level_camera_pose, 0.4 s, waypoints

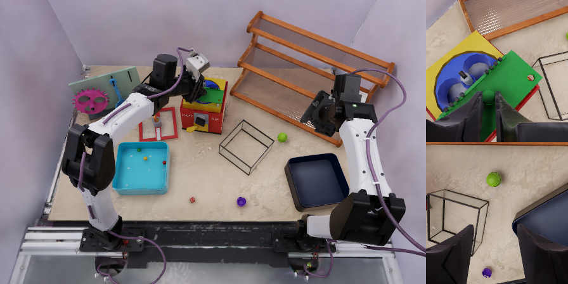R 327 746 483, 3 82 57, 85 28 -45, 52. L -20 747 616, 73 42 54, 59 1 -81, 15. Camera 963, 2 88 48, 100 -2 0
R582687371503582557585528455052 L495687404573542554559501419015

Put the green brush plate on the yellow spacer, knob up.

R582686371503582557585528455053 L495692404573543553559499419000
